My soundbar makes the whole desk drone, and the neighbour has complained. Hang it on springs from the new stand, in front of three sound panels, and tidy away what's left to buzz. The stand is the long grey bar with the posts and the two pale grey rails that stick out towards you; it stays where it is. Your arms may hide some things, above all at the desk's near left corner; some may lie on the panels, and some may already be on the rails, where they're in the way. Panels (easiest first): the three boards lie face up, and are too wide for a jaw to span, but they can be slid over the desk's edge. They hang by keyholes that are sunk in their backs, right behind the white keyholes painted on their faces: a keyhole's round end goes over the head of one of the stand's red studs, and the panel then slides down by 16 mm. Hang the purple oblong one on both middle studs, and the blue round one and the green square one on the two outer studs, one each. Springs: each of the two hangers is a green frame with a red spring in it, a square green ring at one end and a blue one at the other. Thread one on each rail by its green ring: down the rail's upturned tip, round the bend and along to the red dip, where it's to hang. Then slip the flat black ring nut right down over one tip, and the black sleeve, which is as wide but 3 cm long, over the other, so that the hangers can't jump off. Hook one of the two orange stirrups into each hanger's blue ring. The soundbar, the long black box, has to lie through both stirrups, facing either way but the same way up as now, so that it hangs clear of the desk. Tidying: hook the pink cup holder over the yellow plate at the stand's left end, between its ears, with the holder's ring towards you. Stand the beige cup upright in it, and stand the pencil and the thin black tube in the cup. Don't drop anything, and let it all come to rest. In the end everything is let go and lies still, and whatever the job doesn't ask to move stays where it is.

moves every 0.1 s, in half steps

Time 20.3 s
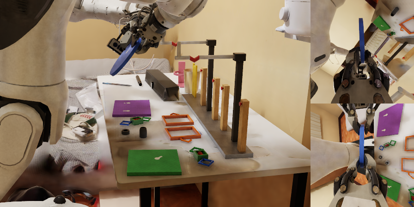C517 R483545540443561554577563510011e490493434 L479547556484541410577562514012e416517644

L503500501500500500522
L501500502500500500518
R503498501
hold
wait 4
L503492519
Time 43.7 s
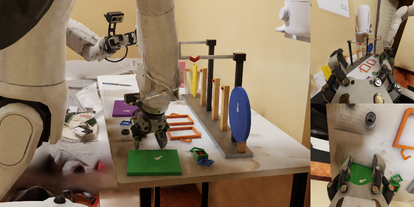C517 R494611502487591540594499534063e493482443 L481542605567465435430499428099e379513637

R502504458e490504465
R503502455
R504502457
R503502464
R501500470
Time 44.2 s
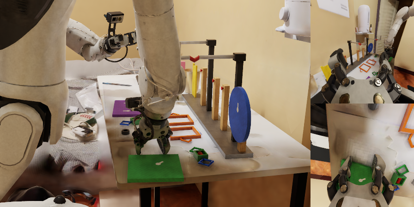C517 R495611493487591540594499533063e491482437 L481542605567465435430499428099e379513637

R500500475
R500500479
R499502482
R499502482
R499502482
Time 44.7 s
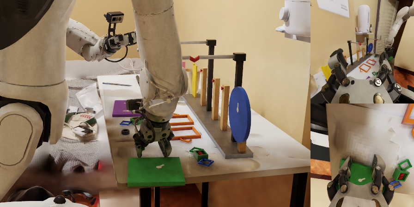C517 R496611488487591540594499533063e490481434 L481542605567465435430499428099e379513637

R499500482
R498500488
R497500495
R496502497
R496502497e496506493
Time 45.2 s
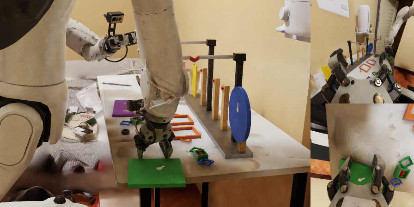C517 R497611487487591540594499533063e490481433 L481542605567465435430499428099e379513637

R495502498
R495502498
R495500498
R495500498
R493500499
R496500500
R496500500
R496502500
R496502500
R493500499
R493500499
R494500501
R496502500
R495502498
R492470507
R491440512
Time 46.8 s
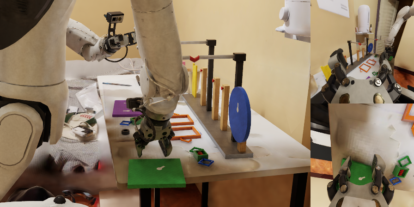C517 R496607487486591539594500533063e488478430 L481542605567465435430499428099e379513637

R482420492507490492500
R471416464511484483500
R458426441515484478493e419446398
R459434434517482477493e401458395
R459454434516486480486
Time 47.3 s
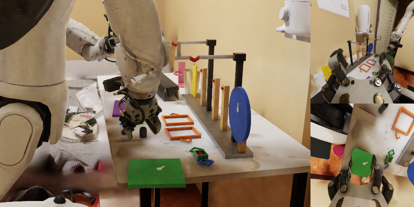C517 R489590476496588548586479546056e473465413 L481542605567465435430499428099e379513637

R467466440515488478486
R471478452511490483490
R474490448511492483500
R473498439513490479500
R472504445508494486500
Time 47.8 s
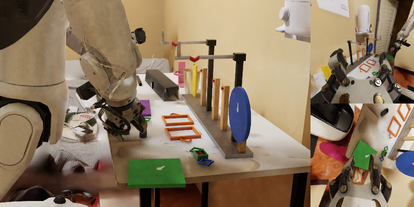C517 R483586462507581559575457550045e458462403 L481542605567465435430499428099e379513637

R478516444506496483500
R481526440510494476500
R477530446507498484500
R485540451506498483500
R489550451509498475500
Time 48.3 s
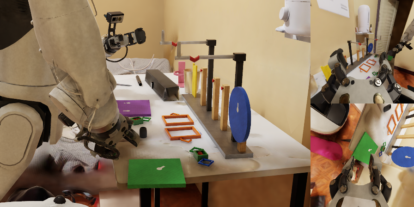C517 R481592450521572566562438548045e451469398 L481542605567465435430499428099e379513637

R487544459506500483500
R492548468506502481500
R503550473506500474500e442580477
R498542476504502482500e447564483
R504534482504502482500
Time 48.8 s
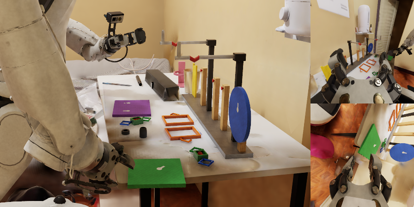C517 R480602443533563570548425545045e439485392 L481542605567465435430499428099e379513637

R509532488505502479500
R509532488503506480500
R511520491502504487500
R511514496502502487500
R511514496502500487500
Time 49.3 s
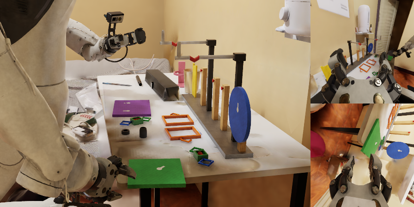C517 R482607442543555571537417542045e423500392 L481542605567465435430499428099e379513637

R507516496501502490500
R509516495500502488500
R507516496500502488500e469538515
R505516497501502490500
R505508497502502495500
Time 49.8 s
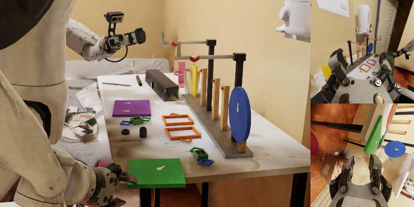C517 R484611441549550572529413541045e417508395 L481542605567465435430499428099e379513637

R504504498
hold
R498504501
R497504499
R496504500
R496504500
R496502500
R496502500
R496502500
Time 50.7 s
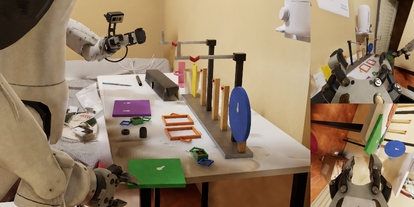C517 R485611441549550571529413541045e416509395 L481542605567465435430499428099e379513637

R498502501
hold
R511504517
R521506530
R524502535
R518502529
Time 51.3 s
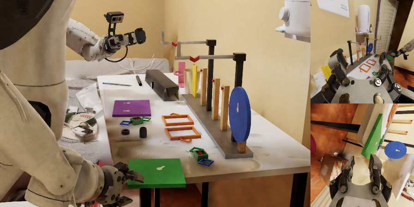C517 R488612445549550571529413541045e416512396 L481542605567465435430499428099e379513637

R513502520
R509502516
R508502514
R508502514
R508502514
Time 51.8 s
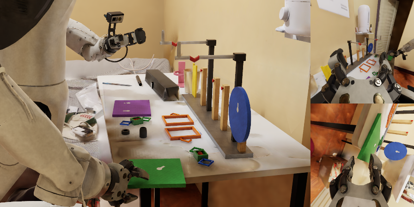C517 R490612449549550571529413541045e416514397 L481542605567465435430499428099e379513637

R508504514
R508504514
R506502511500500500495
R501500506500500500495
R499502503500500500492
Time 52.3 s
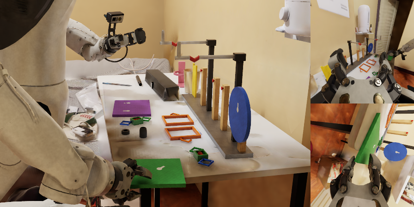C517 R492612451549549571528413541040e416515398 L481542605567465435430499428099e379513637

R496502502500500500492
R497502499500500500492
R497504499498500501492
R497504499498500501492
R497502499498498501492
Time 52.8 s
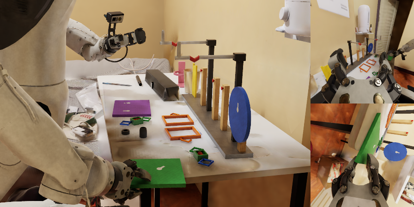C517 R492612451550549571528413541026e416515398 L481542605567465435430499428099e379513637

R498502501500498500492
R498502501501500502492
R497504499499500503492
R496504500499500503495
R496504500498500501495
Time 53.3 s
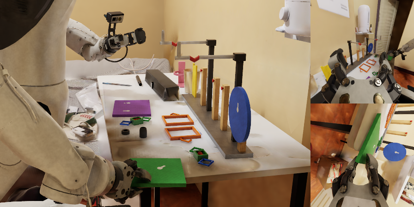C517 R492612451549549572528413540023e416515398 L481542605567465435430499428099e379513637

R496504500498500501506
R497504499
R497504499
R497504499
R497504499
R497504499
R497504499
R497504499
R497504499
R497502499
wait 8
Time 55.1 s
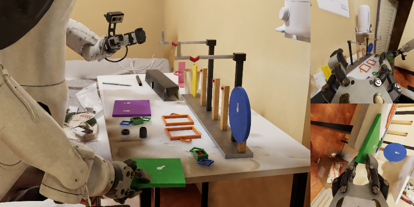C517 R492612451549550572528413541023e416515398 L481542605567465435430499428099e379514637

R500490500504500498490 L503490473489508501460
R500480500509500495490 L506480444480516502460
R503476501508500493490 L506478440479516500460
R504472500510500492479 L506478440479514500472
R505462502511500491481 L507476434478516501484
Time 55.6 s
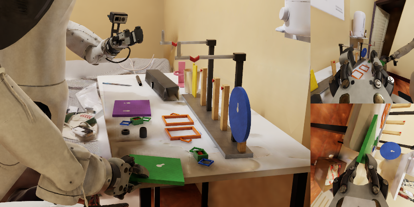C517 R491607451551543575525410535017e416514397 L483538592560455434423487438044e381518635

R504466500510500492483 L506478440479516500493e528514505
R505454502510500490485 L507478439479516500500e533514507
R508438502514500488486 L506478433479518503500
R508442502514500488488 L506478440480516502500
R518440504510494485490e492490498 L506478444481514499500
